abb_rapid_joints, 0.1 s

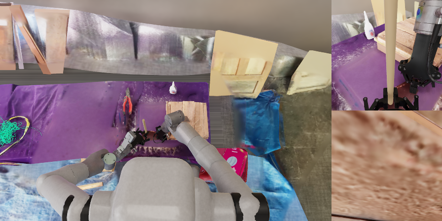R joints 27 -4 -44 -45 131 2 -66, 338 33 11, -15 33 -93, -90 -44 -1, 0. L joints -19 42 86 -69 -45 -32 6, 354 102 56, 65 -65 -38, -70 -71 1, 11. Camera 51 -15 1337, 32 0 -95, -1 -100 -1
T_ROB_R: MoveAbsJ [27.2,-4.0,-43.9,-44.8,130.5,2.4,-65.7], vmax, fine, tool0;
T_ROB_R: g_MoveTo 0.0;
T_ROB_L: MoveAbsJ [-19.0,41.7,86.2,-69.4,-44.7,-32.4,5.7], vmax, fine, tool0;
T_ROB_L: g_MoveTo 10.5;

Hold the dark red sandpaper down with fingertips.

T_ROB_R: MoveAbsJ [27.0,-4.0,-44.0,-44.5,130.5,2.3,-65.7], vmax, fine, tool0;
T_ROB_L: MoveAbsJ [-18.6,39.6,86.2,-65.9,-45.1,-33.7,4.6], vmax, fine, tool0;
T_ROB_L: g_MoveTo 0.0;
